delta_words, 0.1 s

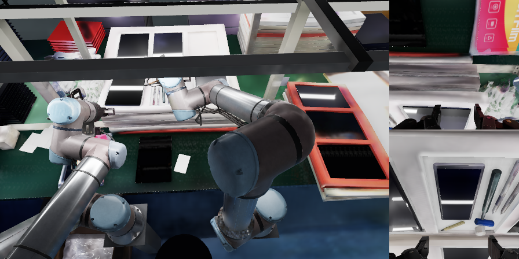R -88 707 751, -4 71 70, -100 0 -5, 81. L -373 717 565, -3 79 61, -100 0 -5, 50. Camera 972, 0 83 56, 100 -1 0

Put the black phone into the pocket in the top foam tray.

R right 1 up 8 near 7 open 1 L right 0 open 1
